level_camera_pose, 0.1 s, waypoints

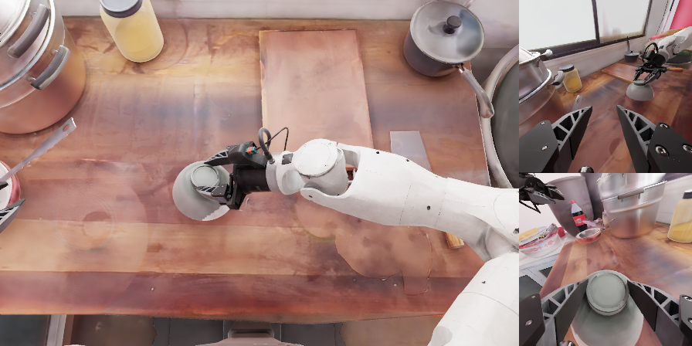R -98 734 215, -89 45 9, 22 24 95, 60. L -408 603 141, 62 43 66, 71 7 -70, 39. Camera 866, 1 96 29, 100 -1 0
R476684304411545509522524595060 L398651285562543566571507430039

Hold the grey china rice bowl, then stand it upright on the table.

R484674308406531513530561573019 L418646291575532558555518418038
